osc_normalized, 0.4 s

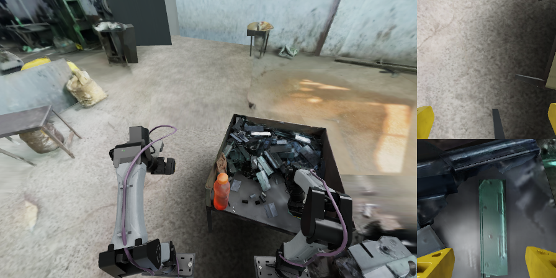R 220 -361 63, -23 -42 -88, -87 50 -1, 58. L 273 275 294, 44 1 -90, 2 -100 0, 94. Camera -104 42 845, 70 4 -71, 4 -100 -2

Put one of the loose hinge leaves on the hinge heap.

[0.000, 0.000, 0.000, 0.000, 0.011, 0.001, -0.20, 0.000, 0.000, 0.000, 0.000, 0.000, 0.000, -1.00]
